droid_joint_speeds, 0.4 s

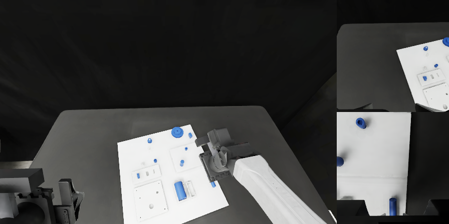R joints 8 121 97 -54 -1 -8, 410 -199 43, 20 5 -98, 26 -96 1, 29. L joints -1 72 72 -40 0 1, 341 243 228, 76 -2 -65, -3 -100 0, 74. Camera 269 -7 642, 63 -4 -77, -6 -100 1

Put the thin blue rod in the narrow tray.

[0.00, 0.01, 0.00, -0.01, -0.01, -0.02, 0.61, 0.00, 0.00, 0.00, 0.00, 0.00, 0.00, 0.00]
